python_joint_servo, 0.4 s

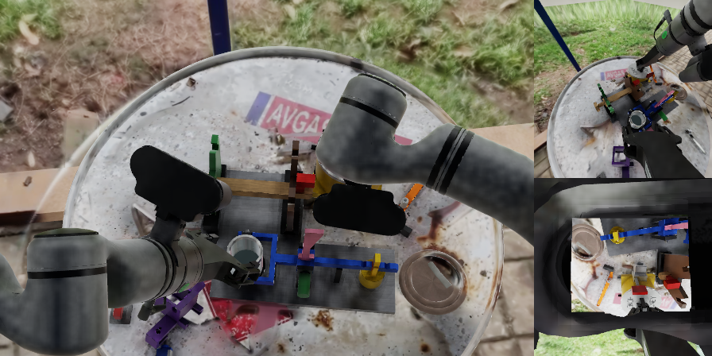R joints 86 94 -133 -62 -125 -80 73, 514 -70 90, 49 -8 -87, 17 98 0, 11. L joints -50 -74 120 132 125 84 120, 334 89 113, 45 -29 -85, -54 -84 0, 55. Camera 12 29 846, 51 2 -86, 4 -100 0
right.servo_j([1.500, 1.639, -2.317, -1.078, -2.189, -1.398, 1.270])
right.gripper.move(0.011)
left.servo_j([-0.873, -1.288, 2.089, 2.312, 2.185, 1.459, 2.090])
left.gripper.move(0.055)

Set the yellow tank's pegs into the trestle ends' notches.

right.servo_j([1.554, 1.567, -2.271, -1.103, -2.128, -1.467, 1.224])
right.gripper.move(0.000)
left.servo_j([-0.547, -1.071, 1.911, 2.267, 1.934, 1.178, 2.468])
left.gripper.move(0.056)
